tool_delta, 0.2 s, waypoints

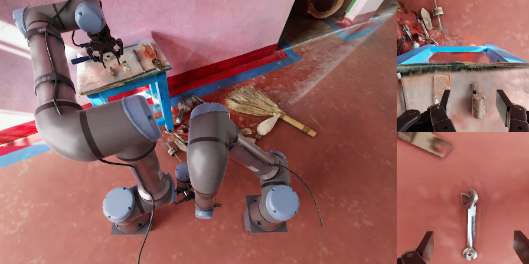R -44 1181 342, -1 100 0, -87 0 -49, 88. L -354 613 719, 0 100 0, -90 0 -43, 55. Camera 1254, 2 85 53, 100 -3 0

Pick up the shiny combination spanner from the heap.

R500501511501501501460 L500500500
